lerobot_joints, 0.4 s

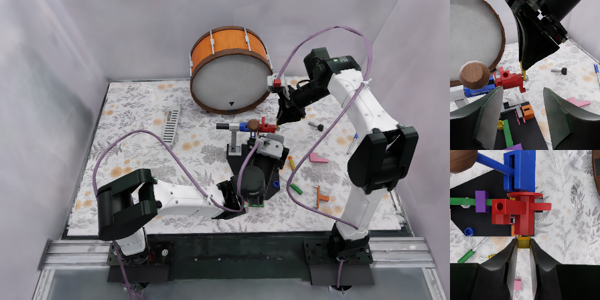R joints 11 111 107 -74 -45 -71, 374 -138 203, 2 72 -70, 100 -4 -1, 13. L joints -74 100 56 53 -52 7, 264 -97 248, 93 -35 9, -35 -94 0, 49. Camera -126 23 853, 51 2 -86, 0 -100 -2
{"right_j1.pos": 10.6, "right_j2.pos": 110.7, "right_j3.pos": 107.3, "right_j4.pos": -73.9, "right_j5.pos": -44.8, "right_j6.pos": -71.1, "right_grip.pos": 15, "left_j1.pos": -73.7, "left_j2.pos": 100.2, "left_j3.pos": 55.7, "left_j4.pos": 53.5, "left_j5.pos": -52.5, "left_j6.pos": 7.0, "left_grip.pos": 56}

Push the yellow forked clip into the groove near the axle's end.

{"right_j1.pos": 10.5, "right_j2.pos": 111.1, "right_j3.pos": 106.9, "right_j4.pos": -74.0, "right_j5.pos": -44.8, "right_j6.pos": -71.3, "right_grip.pos": 12, "left_j1.pos": -73.7, "left_j2.pos": 100.2, "left_j3.pos": 55.7, "left_j4.pos": 53.5, "left_j5.pos": -52.5, "left_j6.pos": 7.0, "left_grip.pos": 56}
